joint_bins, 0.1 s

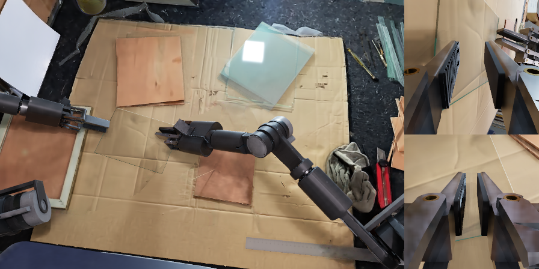R joints -56 85 38 -79 50 48 -26, 491 125 35, 28 73 -62, 93 -36 -1, 10. L joints -111 -90 66 -84 -58 112 -4, 485 292 45, 10 -89 -45, 5 -44 89, 23. Camera 49 -49 975, 43 6 -90, 14 -99 0

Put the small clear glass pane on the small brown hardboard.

131 131 128 137 140 128 113 82 128 128 128 128 128 128 128 81
